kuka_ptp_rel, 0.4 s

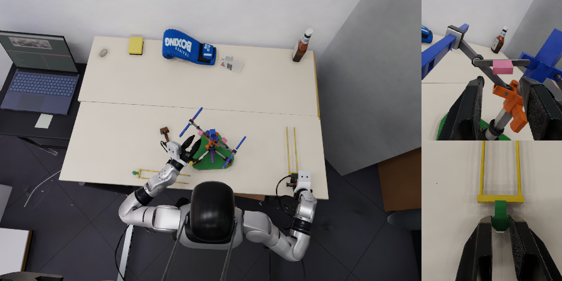R joints 22 -49 -35 -15 38 49 28, 206 -358 24, 68 2 -73, 3 -100 0, 15. L joints -9 55 -14 -47 -81 7 22, 295 77 211, 85 -52 2, -48 -76 44, 32. Camera -13 14 1079, 33 1 -94, 6 -100 1

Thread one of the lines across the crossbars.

R: PTP_REL {A1 0.54, A2 -0.80, A3 -1.94, A4 -1.17, A5 1.11, A6 1.84, A7 0.30}
R: GRIP(0.0)
L: GRIP(32.5)
